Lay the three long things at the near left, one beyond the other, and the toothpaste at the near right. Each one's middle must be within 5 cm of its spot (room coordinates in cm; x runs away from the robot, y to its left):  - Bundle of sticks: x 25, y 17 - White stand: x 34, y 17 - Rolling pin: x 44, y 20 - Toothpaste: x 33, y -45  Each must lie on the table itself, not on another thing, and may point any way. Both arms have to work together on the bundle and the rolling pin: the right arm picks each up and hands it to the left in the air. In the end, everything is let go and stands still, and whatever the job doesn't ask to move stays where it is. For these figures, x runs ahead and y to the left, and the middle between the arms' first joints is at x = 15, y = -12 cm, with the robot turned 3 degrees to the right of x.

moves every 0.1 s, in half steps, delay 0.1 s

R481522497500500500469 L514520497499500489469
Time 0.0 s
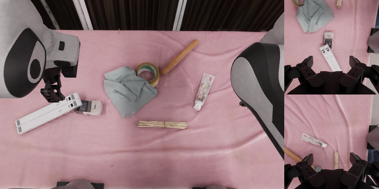C569 R571644308502600499499499400085e569559189 L445645311499600501500501400085e444560193

R464544492503500500469 L528542493500500479469
R437576486503502500473 L539564490501500460472
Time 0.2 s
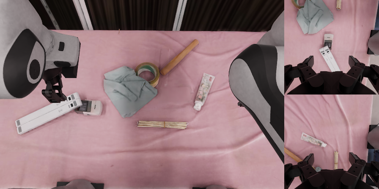C569 R569646307502600499499499400077e569559189 L447647311504600500500500400077e443560193

R426588484501502501482 L543568491501498452481
R420592484500502503491 L543564491502498448490
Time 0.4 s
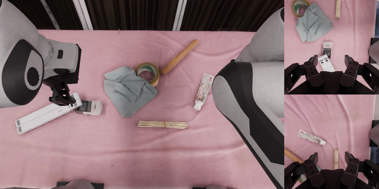C569 R562654305502600500498500400059e569559190 L452653309520598500501500400059e440560193

R422590488 L544562494502500450500
R424592488 L546562494502500450500
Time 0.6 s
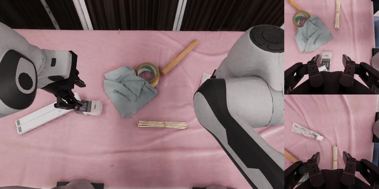C569 R554664304501600500498500400054e570558193 L456660308538593501501501400054e436559196

R423592487 L544566494501500452500
R430598488501502501500 L538556494501500463500
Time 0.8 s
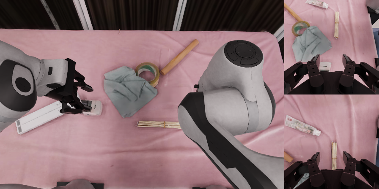C569 R546674302501600500498500400054e569556199 L461667307554584501502500400054e432558201

R434602489 L532546497502500474500
R449604491501502501500 L517520502501498487500
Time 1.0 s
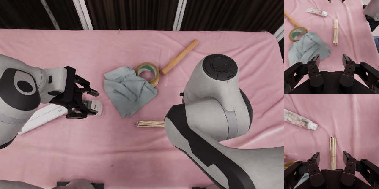C569 R539684300501600500497500400054e567553208 L465673306564577501502500400054e429556207

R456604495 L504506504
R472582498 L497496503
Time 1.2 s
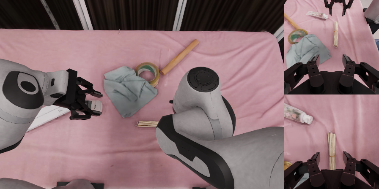C569 R534695299500600500497500400054e564552221 L466675306567574502502500400054e428555210

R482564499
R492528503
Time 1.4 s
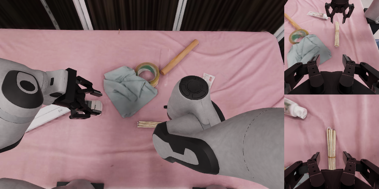C569 R531704298500600500497500400054e561552233 L466674306567574502502501400054e428555210

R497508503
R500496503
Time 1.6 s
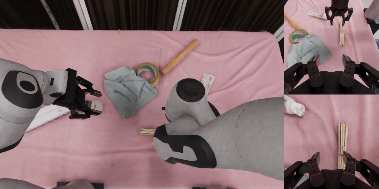C569 R530706299500600500496500400054e560553237 L466674306567574502502500400054e428555210

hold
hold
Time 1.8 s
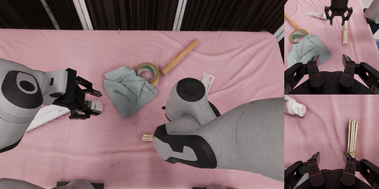C569 R530706299500600501496501400054e560553237 L466674306567574502502500400054e428555210

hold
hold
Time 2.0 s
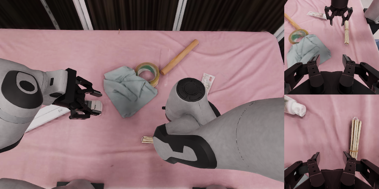C569 R530706299500600500497500400054e560553236 L466674306567574502502500400054e428555210

R504494474498502490500 L482502499
R508488450496504480500 L462502498
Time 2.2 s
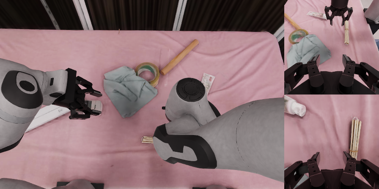C569 R530706298501600500496500400054e560553235 L466674306567574502502500400054e428555210

R511480432497506468500 L467500500
R511478432500506462500 L489500501
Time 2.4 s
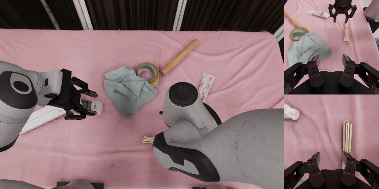C569 R532704292510600498494498400054e560552230 L461674306567574502503500400054e428556210

R515506446498506463500 L506502503
R514532461499506469500 L501502501
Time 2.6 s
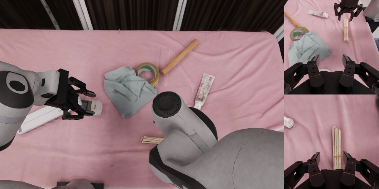C569 R533703283527596497492500400054e558552225 L461674306567574502502500400054e428556210

R515558484498504485500
R510564501
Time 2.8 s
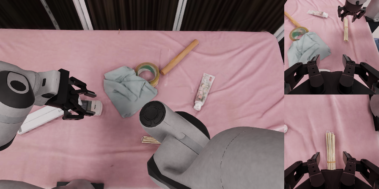C569 R535707281533594496490499400054e557553230 L461674306567574502502500400054e428555210

R507546507
R504528501
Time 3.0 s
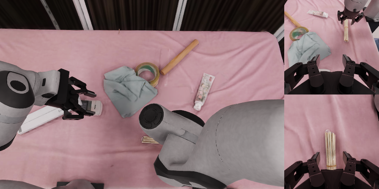C569 R536713281534594495490499401054e557554241 L461674306567574502502500400054e428555210

R499508504501498499460
R500504500501498499460
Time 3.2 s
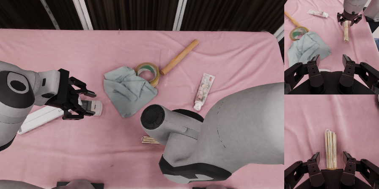C569 R536715281534594496490499400052e558555246 L461674306567574502503500400054e428555210

R501504499500500500460
R500502500500500500460 Le509496505
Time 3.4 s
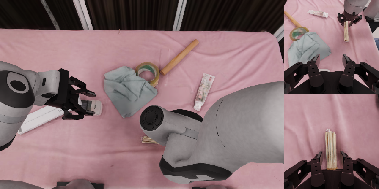C569 R536715281534594496491499400037e558555246 L461674306567574502502500400054e428555210

R497502500500500500467 Le509498505
R499502499499500501475
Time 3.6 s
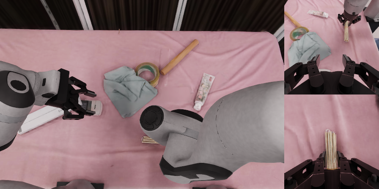C569 R536715281534594496491499400025e558555246 L461674306567574502503500400054e429555210

R499502499499500501475
R499502499499500501475
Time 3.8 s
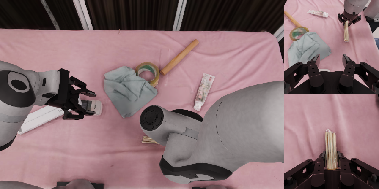C569 R536715281534594496491499400025e558555246 L461674306567574502503500400054e429555211

hold
hold
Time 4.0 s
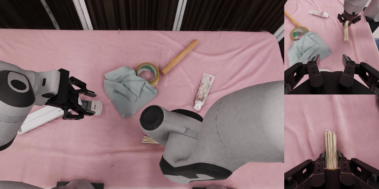C569 R536715281534594496491499400025e558555246 L461674306567574502502500400054e429555210

R499484499
R499466499501500501490
R499426501
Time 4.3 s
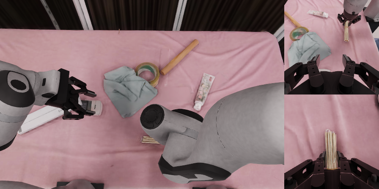C569 R536714281533594495490498400025e558555243 L461674306567574502502500400054e429555210

R500402497
R474400511500496500490
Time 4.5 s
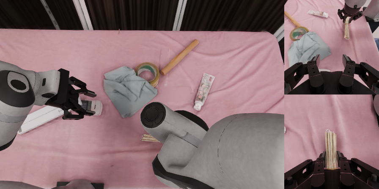C569 R536706282534594497490500400025e557553229 L461674306567574502502500400054e429555210

R454412526497494500490
R431452548496494502490
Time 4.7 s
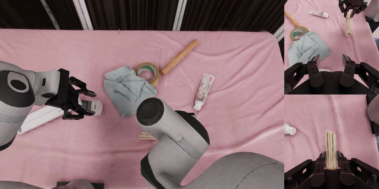C569 R531693284534594499494501400025e558553214 L461674306567574502502500400054e429555210

R421476560497494500490
R411496562499492499490
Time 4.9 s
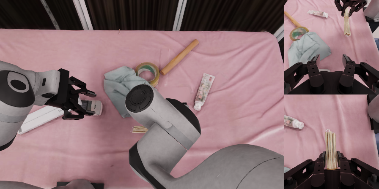C569 R525690289533594498495500400025e558553218 L461674306567574502502500400054e429555210

R412494561499494499490
R418488560500496500490
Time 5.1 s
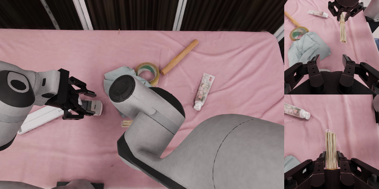C569 R516690295533594499498499400025e556553229 L461674306567574502502500400054e429555210

R423488554501494499490
R438494541
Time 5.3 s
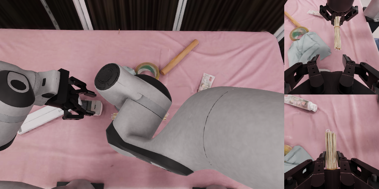C569 R507689301533594500500500400025e555554239 L461674306567574502502500400054e429555210

R452496532
R479496514
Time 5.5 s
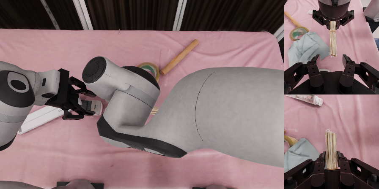C569 R501689306533594500501500400025e554556246 L461674306567574502502500400054e429555210

R494496503
R504498498
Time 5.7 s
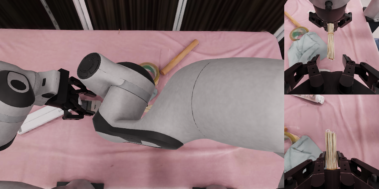C569 R499688307533594500501500400025e554557249 L461674306567574502502500400054e429555210

hold
hold
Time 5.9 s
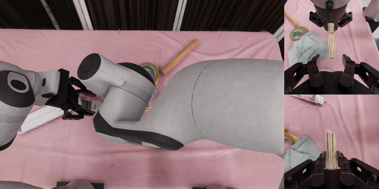C569 R499688307534594500501500400025e554557248 L461674306567574502502500400054e429555210

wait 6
L523526502501502501500
L544552502
L557570503
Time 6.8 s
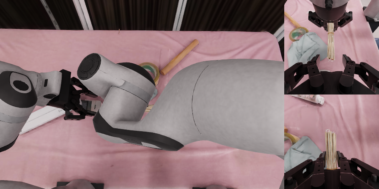C569 R499688307534594500501500400025e554557248 L464677306567574502502501400054e429555213

L551564506
L533536508
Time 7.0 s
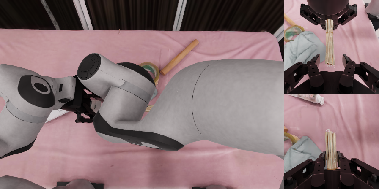C569 R499688307534594500501500400025e554557248 L470684305566575501501500400054e430553221

L519522506
L506508505501498499460
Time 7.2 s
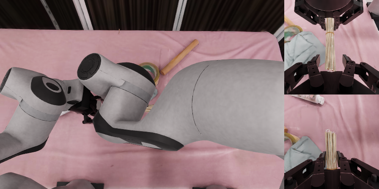C569 R499688307534594500501500400025e554557248 L473688306566575501501501400054e432553227

L502506504501500499460
L500504503501500499460
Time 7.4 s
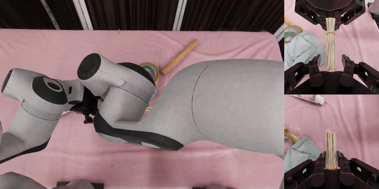C569 R499688307534594500501500400025e554557248 L473688306567575502502501400046e433552228

L500502503500500500460
L501500501500500500467
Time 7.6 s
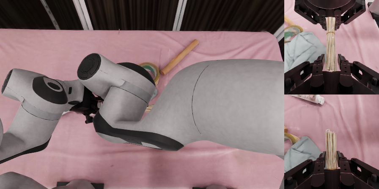C569 R499688307534594500501500400025e554557248 L473688306567575502502501400029e433552228

L501502501500500500475
L501502501500500500475
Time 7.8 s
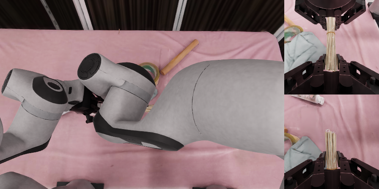C569 R499688307534594500501500400025e554557248 L473688306567575502502501400025e433552228

L501502501500500500475
hold
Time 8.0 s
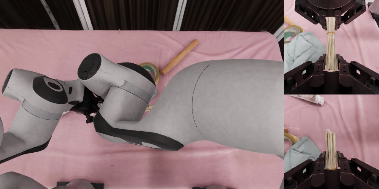C569 R500688307534594500501500400025e554557248 L473688306567574502502501400025e433552229

hold
hold
R499500499500498500531
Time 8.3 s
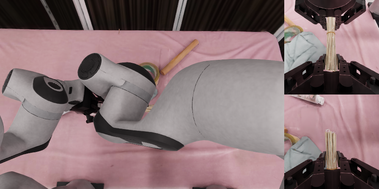C569 R500688307534594500501500400025e554557248 L474689306567574502502501400025e433552229

R499500499500500500531
R499500499500500500531
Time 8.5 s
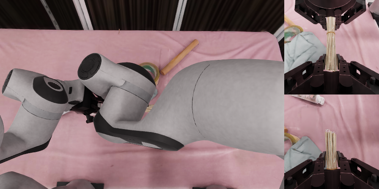C569 R499688307534594500502500400029e554557248 L473689306567575502502501400025e433552229

R506502500499500499523
R518482501499500499514 L470500494
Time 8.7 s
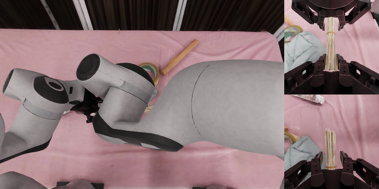C569 R499688307534594501502500400046e554557248 L474689306566575502502501400025e433552229

R526464502500500500506 L441500487
R559450516500488508512 L401502475
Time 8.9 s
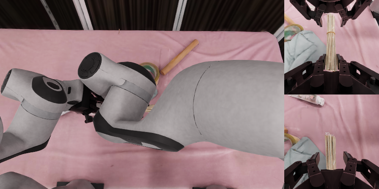C569 R501686307534594500502500400056e554556245 L470689306566575502502501400025e432552229

R588456526498476517512 L387500470
R608492545496466529509 L380502469
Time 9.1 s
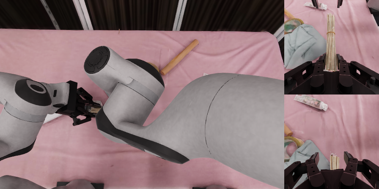C569 R507680309530595502508500400063e556554236 L459690303566575503502501400025e431553226

R600520548493456531500 L383502471
R584534544490456532500 L385506463
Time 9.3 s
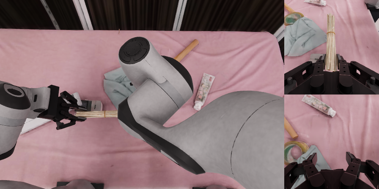C569 R518679314520598504523499403068e558552227 L446690300567575503503502400025e430553225

R549516526494476519500 L435504473
R542508525492476520500 L438504467
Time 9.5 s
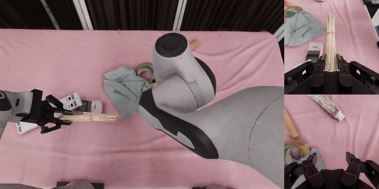C569 R527683319510599503536499407068e560552228 L435691297566575503503502400025e430553226

R520508513494478513500 L467504480
R555518529490472520500 L441508446
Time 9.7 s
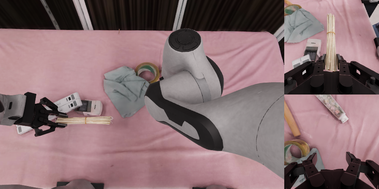C569 R530683320504600501544499410068e561552229 L431691295566575502502501400025e429553227

R564520534487460523500 L441508419
R545512528488474519500 L455506437
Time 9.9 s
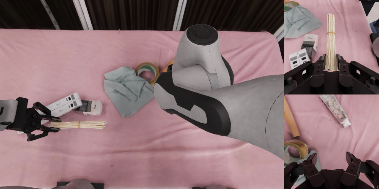C569 R535685323498600498554499416068e563552233 L425692289566575502502501400025e429553226

R552512532485472516500 L474508430
R555516531481458521500 L483520412
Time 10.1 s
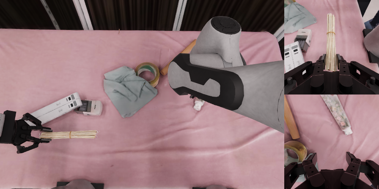C569 R541686326491599493563500422068e565553238 L420693282567574503502502400025e428553223

R590528547474456525500 L479540383e502500486
R603534556471454523500 L484546390
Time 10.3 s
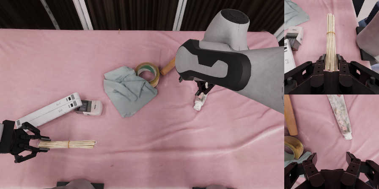C569 R549688329485597483575500433068e567555246 L418696272567575502502501400025e429553221

R578550545474460517500 L501548425
R568564535478466512500 L503544446
